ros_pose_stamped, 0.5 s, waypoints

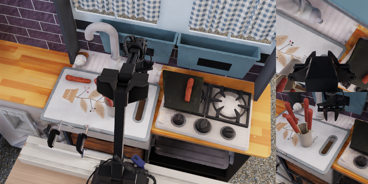R 356 26 72, -2 0 -100, 46 -89 -1, 32. Camera -223 -94 878, 54 11 -84, 22 -98 1
pose: {position: {x: 0.3558, y: 0.0257, z: 0.0719}, orientation: {x: -0.972, y: -0.235, z: 0.010, w: 0.003}}
gripper: {position: 0.0317}

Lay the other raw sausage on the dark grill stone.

pose: {position: {x: 0.3447, y: 0.1722, z: 0.0524}, orientation: {x: -0.866, y: -0.500, z: 0.008, w: 0.000}}
gripper: {position: 0.0321}
